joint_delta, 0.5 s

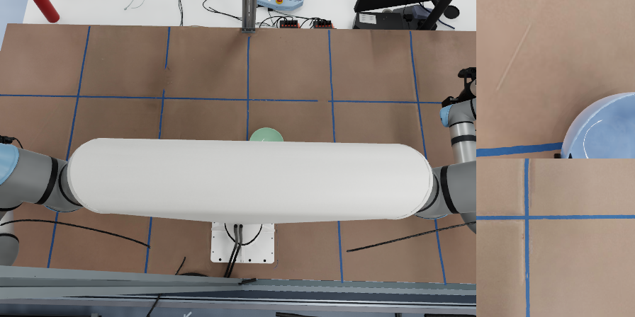R joints 91 -93 92 -88 131 1, 469 -857 187, 0 -9 -100, -3 -100 9, 88. L joints -88 -66 -71 -137 -149 -4, 217 937 62, 0 -21 -98, 0 -98 21, 7. Camera -232 15 1626, 32 1 -95, 2 -100 0

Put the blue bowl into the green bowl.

L439565266772501620493
